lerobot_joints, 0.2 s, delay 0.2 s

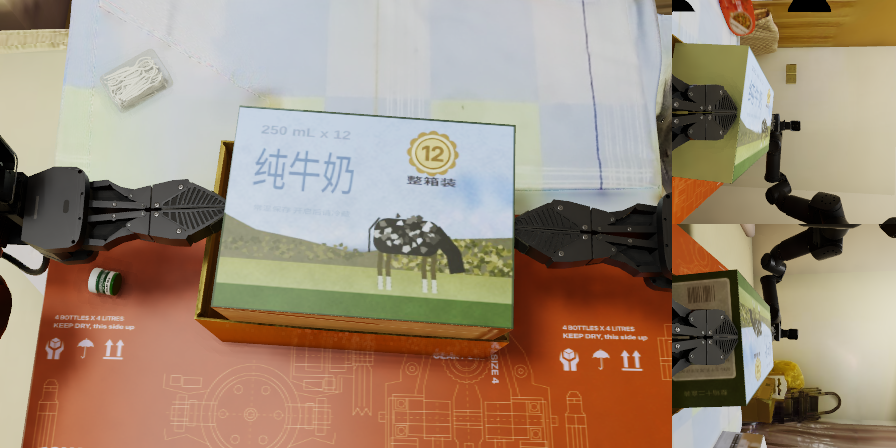R joints 13 -40 -8 -108 -42 3 80, 358 -158 210, 8 100 -1, 100 -8 -1, 0. L joints -3 36 0 -102 35 9 -81, 378 126 209, 4 -100 -1, -100 -4 1, 0. Camera 160 -2 845, 31 2 -95, 1 -100 -2
{"right_j1.pos": 12.8, "right_j2.pos": -39.6, "right_j3.pos": -8.3, "right_j4.pos": -107.9, "right_j5.pos": -41.9, "right_j6.pos": 3.1, "right_j7.pos": 79.8, "right_grip.pos": 0, "left_j1.pos": -3.0, "left_j2.pos": 35.6, "left_j3.pos": -0.3, "left_j4.pos": -101.9, "left_j5.pos": 35.5, "left_j6.pos": 8.9, "left_j7.pos": -80.7, "left_grip.pos": 0}

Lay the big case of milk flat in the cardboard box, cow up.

{"right_j1.pos": 12.7, "right_j2.pos": -35.8, "right_j3.pos": -5.4, "right_j4.pos": -103.7, "right_j5.pos": -39.4, "right_j6.pos": -1.6, "right_j7.pos": 80.9, "right_grip.pos": 0, "left_j1.pos": -2.5, "left_j2.pos": 32.0, "left_j3.pos": -3.2, "left_j4.pos": -97.9, "left_j5.pos": 33.1, "left_j6.pos": 3.8, "left_j7.pos": -81.4, "left_grip.pos": 0}
